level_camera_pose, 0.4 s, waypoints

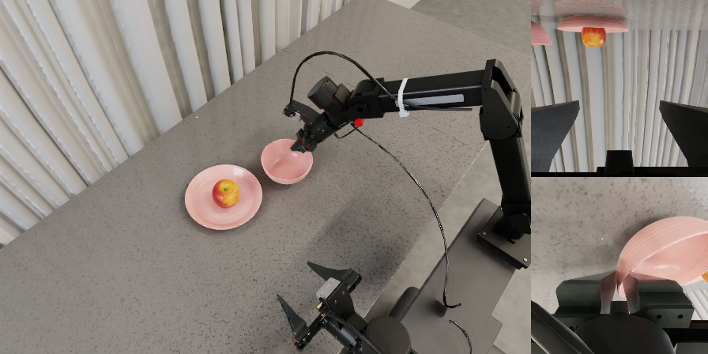R 76 745 644, -59 80 9, -48 -25 -84, 7. L 57 676 252, -72 4 70, -70 1 -72, 84. Camera 792, 0 81 59, 100 0 0
R519686411441580509452475416007 L514669313428504570430501428084

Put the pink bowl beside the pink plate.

R519689411442581510452475416000
